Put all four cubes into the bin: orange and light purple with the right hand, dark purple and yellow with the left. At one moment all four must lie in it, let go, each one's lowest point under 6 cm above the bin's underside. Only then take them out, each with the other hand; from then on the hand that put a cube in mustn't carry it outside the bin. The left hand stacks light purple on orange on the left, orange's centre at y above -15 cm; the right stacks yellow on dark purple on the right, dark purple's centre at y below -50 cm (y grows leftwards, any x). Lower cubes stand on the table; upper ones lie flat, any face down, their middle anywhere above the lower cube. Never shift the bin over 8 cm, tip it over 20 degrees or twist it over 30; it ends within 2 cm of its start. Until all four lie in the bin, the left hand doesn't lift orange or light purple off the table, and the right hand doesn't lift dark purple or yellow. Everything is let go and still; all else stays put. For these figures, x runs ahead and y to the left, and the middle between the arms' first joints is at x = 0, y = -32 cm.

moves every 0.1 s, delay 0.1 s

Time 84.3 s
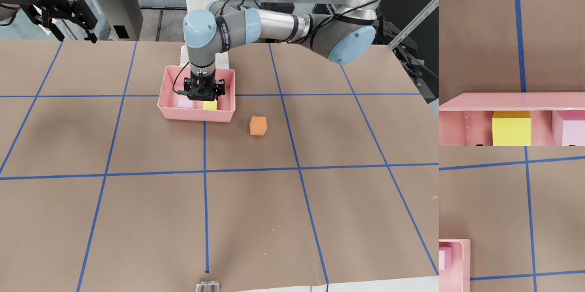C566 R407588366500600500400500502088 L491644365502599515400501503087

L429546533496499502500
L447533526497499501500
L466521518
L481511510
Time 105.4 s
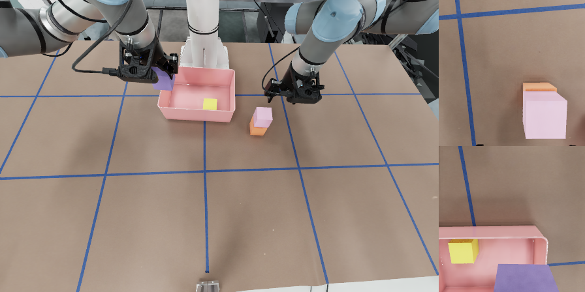C566 R461606356501595531400500504058 L563628351500599511400500502087

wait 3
R500507496
R497523485
R491549470
R481577454
R466603441
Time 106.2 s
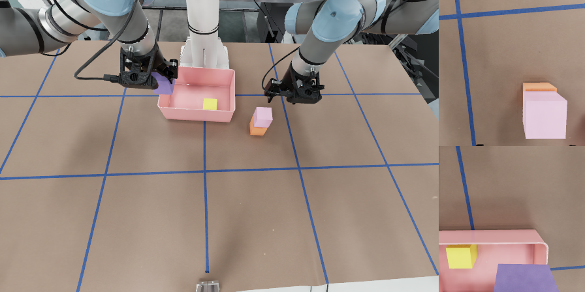C566 R459613352501595531400500504058 L563628351500599511400500502087

R469587451
R455599449
R442605451
R450584462
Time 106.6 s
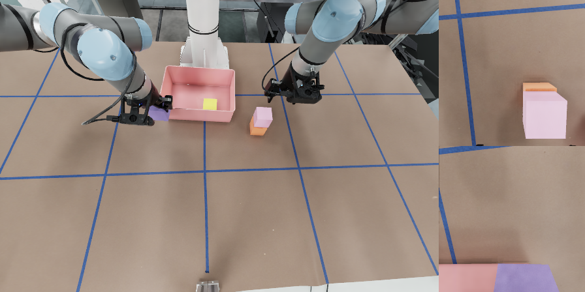C566 R452634341501595531400500504058 L563628351500599511400500502087

R441586464
R441579470
R447566476
R461547484
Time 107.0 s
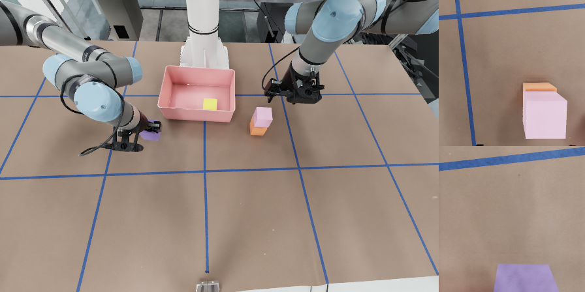C566 R437657331501595531400500504058 L563628351500599511400500502087

R475529490
R486515495
R493507497
R496504499
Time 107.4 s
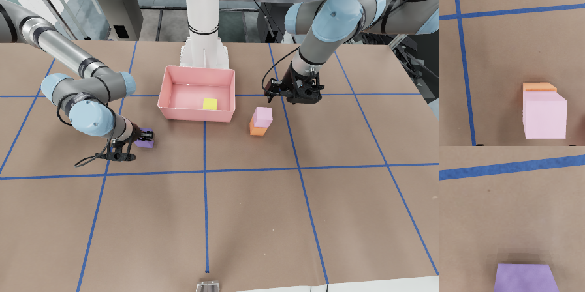C566 R432663329501595531400500504058 L563628351500599511400500502087

R498502499
hold
hold
hold
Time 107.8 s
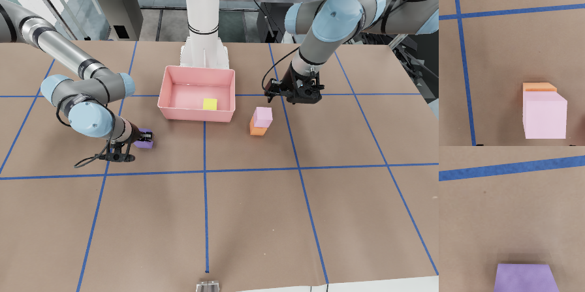C566 R431664328501595531400500504058 L563628351500599511400500502087

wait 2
R501499500500499500530
R501499500500499500530
R501488500500499500530
R501478500500500500530
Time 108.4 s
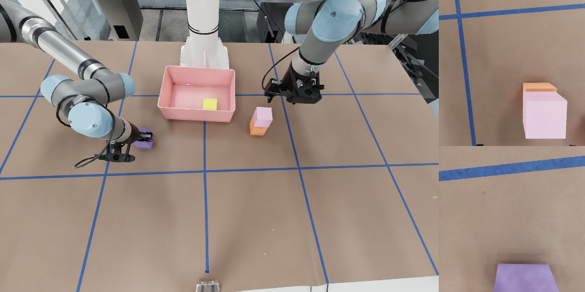C566 R431664328501595531400500504059 L563628351500599511400500502087

R512462507498500500528
R522449515496500500512
R535443524494500500500
R544441531492499500500
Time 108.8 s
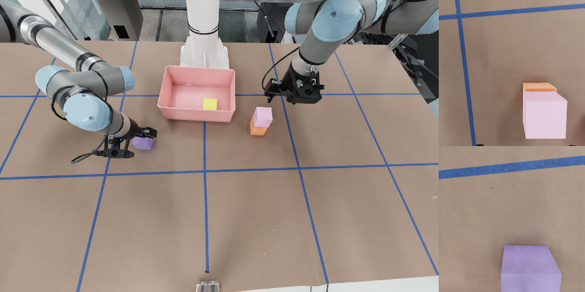C566 R433657330501596530400500503088 L563628351500599511400500502087

R551443537491499500500
R554445540491499500500
R557447541490499500500
R558448542490500500500
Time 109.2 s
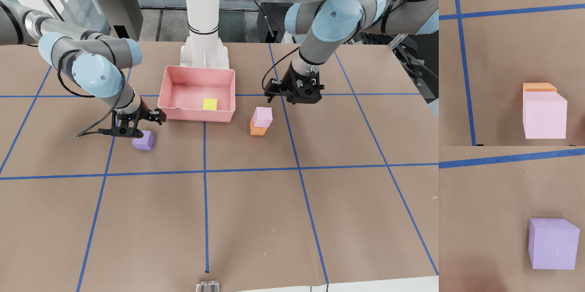C566 R444643337500597523400500503088 L563628351500599511400500502087

R559449543490500500500
R560449544490500500500
R556453541491499500500
R552457538491499500500
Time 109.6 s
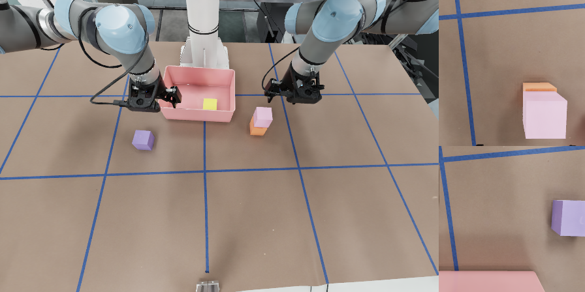C566 R460629349500599514400500502088 L563628351500599511400500502087

R538469528494499500500
R525480519496500500500
R514489511
R507494506
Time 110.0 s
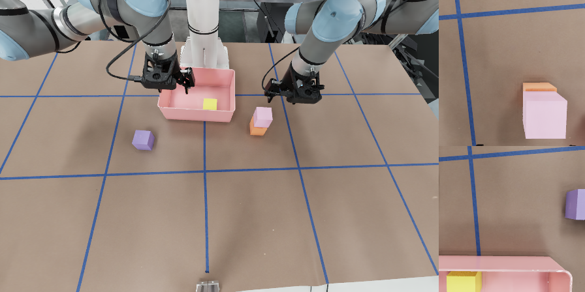C566 R468622354500600509400500502088 L563628351500599511400500502087

R504497504
R502498503
R501499502
hold
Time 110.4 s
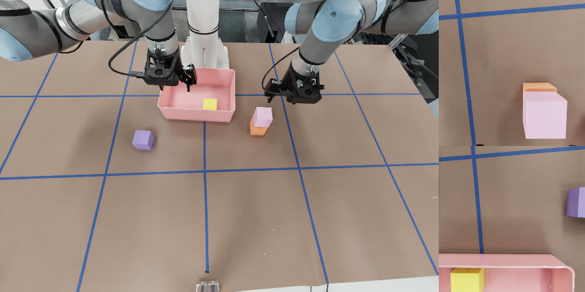C566 R469621355500600508400500502088 L563628351500599511400500502087

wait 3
R509512503
R531539512498500501500
R559575529495500501500
R583604549493500501500
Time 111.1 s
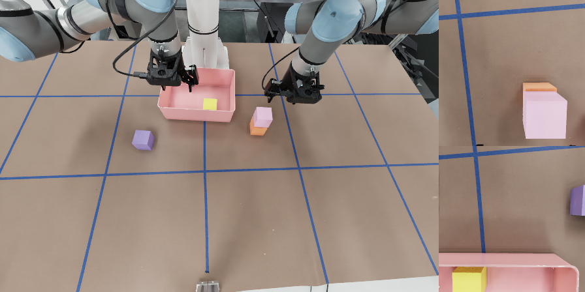C566 R472624357500600508400500502088 L563628351500599511400500502087

R572589545494500501500
R573592556494500500500
R559575552495500499500
R543554540496500499500
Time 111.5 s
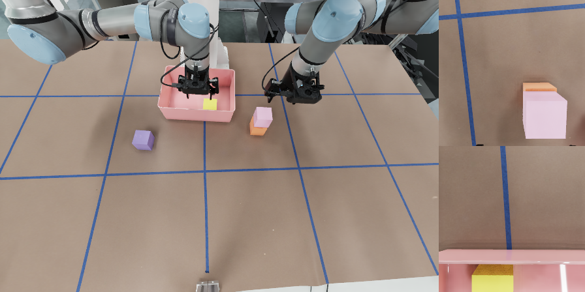C566 R492649369499600502400499502088 L563628351500599511400500502087

R527535527
R515519515
R507510507
R503505503
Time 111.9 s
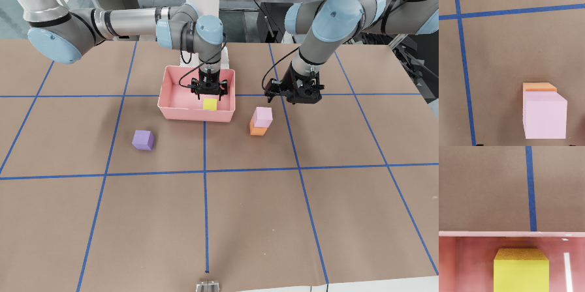C566 R498657375500600500400500502088 L563628351500599511400500502087

R502503501
hold
hold
hold
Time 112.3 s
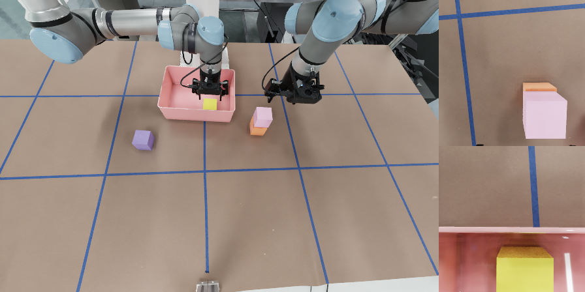C566 R499658376500600500400500502088 L563628351500599511400500502087

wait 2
R499502498
R499505497
R499507495
R498509494
R498509494
R498509495
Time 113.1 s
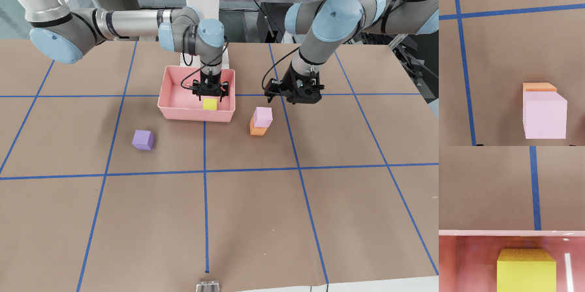C566 R499659375500600500400500502088 L563628351500599511400500502087

R498509495
R498508496
R498508496
R498507496
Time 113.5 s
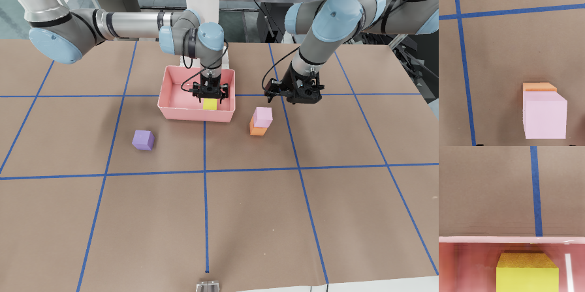C566 R499661374500600500400500502088 L563628351500599511400500502087

R498507496
R498506496
R498505497
R498505497
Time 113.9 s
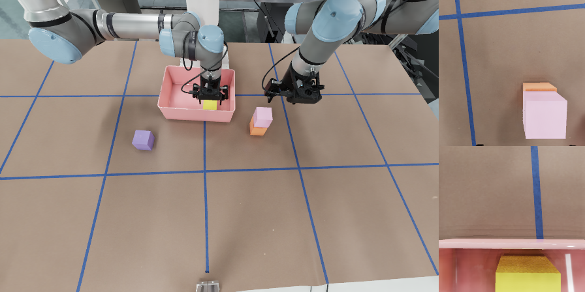C566 R499663374500600500400500502088 L563628351500599511400500502087

R498505497
R498505497
R498505497
R498505497
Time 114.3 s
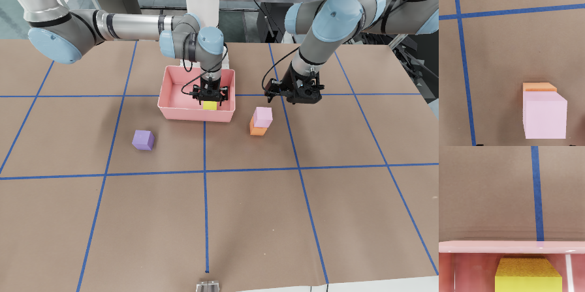C566 R499663373500600500400500502088 L563628351500599511400500502087

R497505497
R497505497
R498505497
R498505497
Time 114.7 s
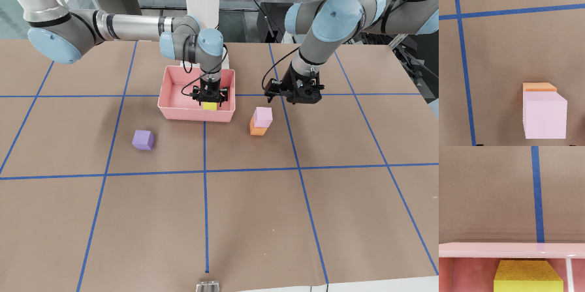C566 R499664373500600500400500502088 L563628351500599511400500502087

R498504498
R498503498
R498502498
R498501499
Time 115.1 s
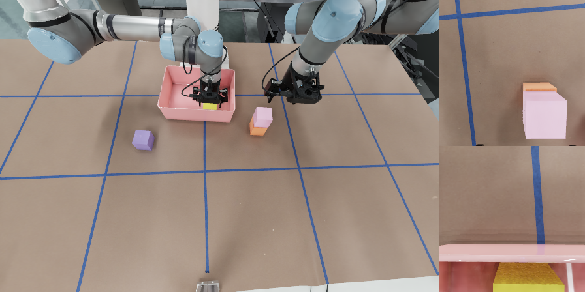C566 R499665372500600500400500502088 L563628351500599511400500502087

R498501499
R498501499
hold
hold
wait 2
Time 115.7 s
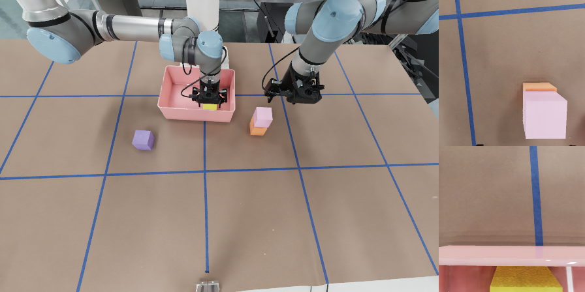C566 R498666372500600500400500502088 L563628351500599511400500502087

hold
R501499500501501500460
R501499500501501500460
R501499500501501500460
hold
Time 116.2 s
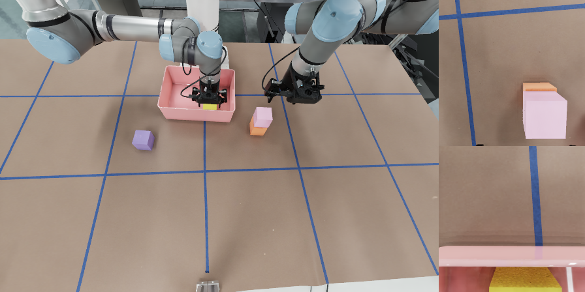C566 R498666372500600500400500502083 L563628351500599511400500502087

R501499500500500500460
R500499500500500500460
R500489500500500500460
R500479500500500500460
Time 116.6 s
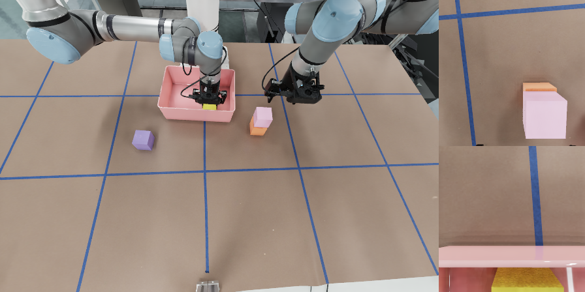C566 R498665372500600501400500503058 L563628351500599511400500502087

R500458500500500500460
R501441500
R499428499
R498420499
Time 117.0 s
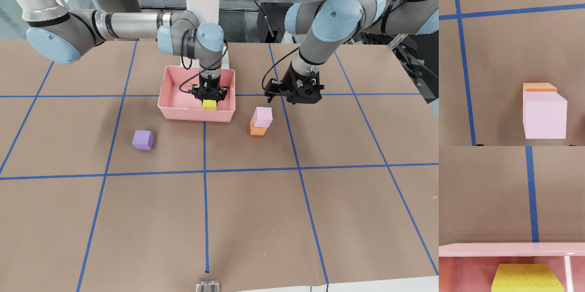C566 R498657372499600501400499503058 L563628351500599511400500502087

R486421491
R474425484
R462432476
R452437471
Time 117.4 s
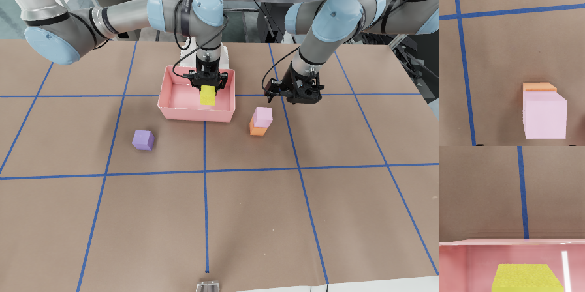C566 R495636369499600501400499503058 L563628351500599511400500502087

R445443467
R441447465
R444453467
R447457469
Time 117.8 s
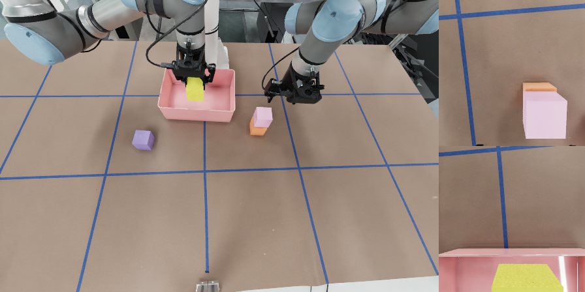C566 R484624362500600501400500503058 L563628351500599511400500502087

R461470477
R474480485
R485489492
R492495496
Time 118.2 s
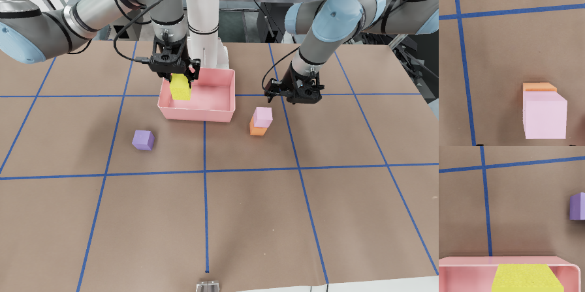C566 R474616356500600501400500503058 L563628351500599511400500502087

R496498499
R497499500
hold
hold
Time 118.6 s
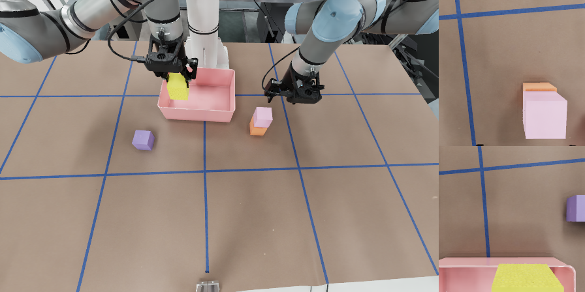C566 R472615355500600501400500503058 L563628351500599511400500502087

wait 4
R497506496
R487520485
R470540469
R448560452
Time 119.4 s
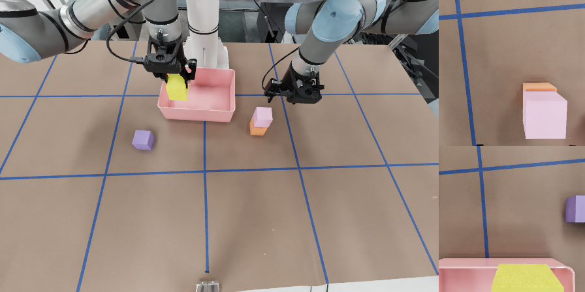C566 R471616354500600501400500503058 L563628351500599511400500502087

R425576440
R435563451
R421567450
R414565453
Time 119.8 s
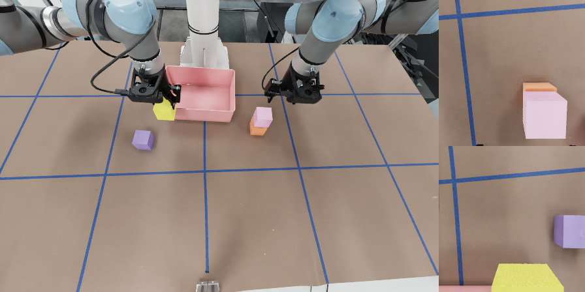C566 R457632342500600501400500503058 L563628351500599511400500502087

R411562457
R422551465
R444535477
R465521486
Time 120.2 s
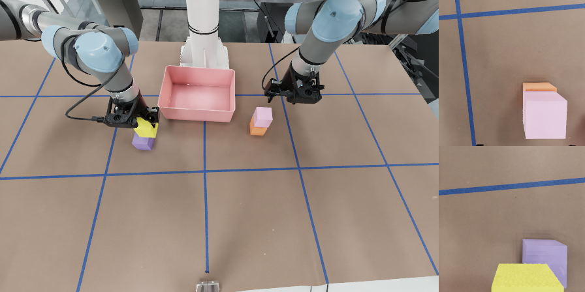C566 R438646332500600501400500503058 L563628351500599511400500502087

R481511493
R491505496
R496502498
R498501499
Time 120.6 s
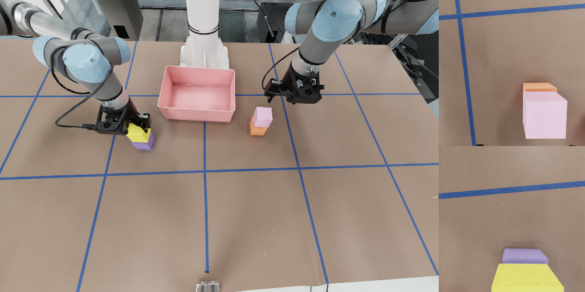C566 R431650330500600501400500503058 L563628351500599511400500502087

hold
hold
hold
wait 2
R500500500499500500530
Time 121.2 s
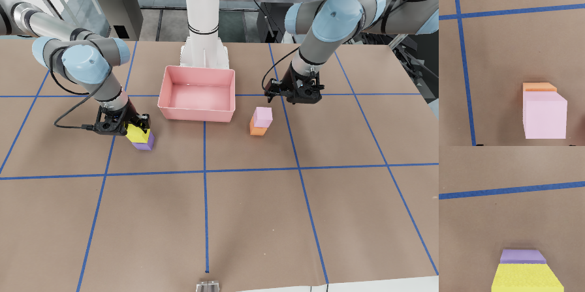C566 R431650330500600501400500503058 L563628351500599511400500502087

R500499500499500500530
R500490500499500500530
R501480501500500500530
R501462501500500500528
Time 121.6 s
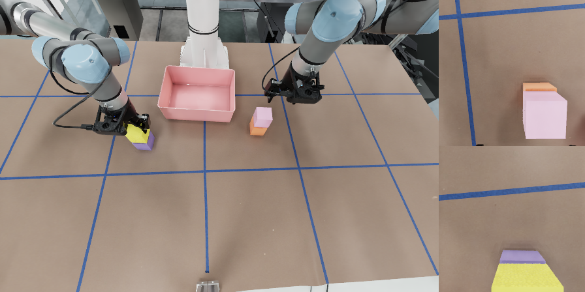C566 R431649329500600500400500503068 L563628351500599511400500502087

R500446500500500500512
R501439500
R501437500
R500453500
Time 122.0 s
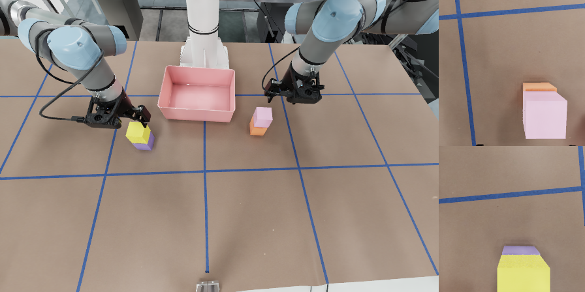C566 R431639329499600500400499503088 L563628351500599511400500502087

R500468500
R500482500
R500490500
R501495500
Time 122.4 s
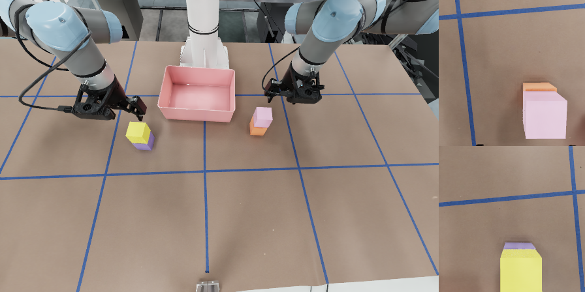C566 R431630329499600500400499503088 L563628351500599511400500502087

R501497500
hold
hold
hold
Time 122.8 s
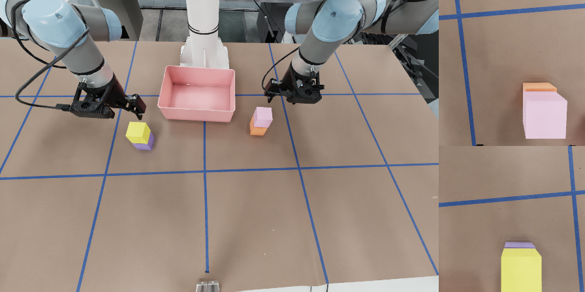C566 R431628330500600500400500503088 L563628351500599511400500502087

hold
hold
hold
hold
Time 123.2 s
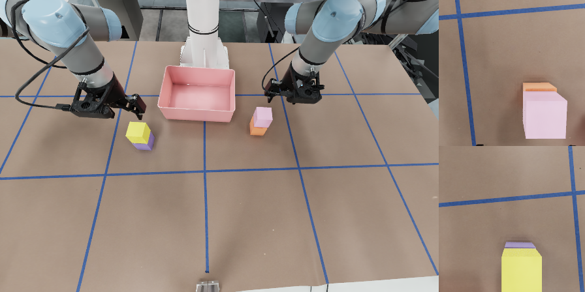C566 R431628329500600500400500503088 L563628351500599511400500502087

hold
hold
hold
hold
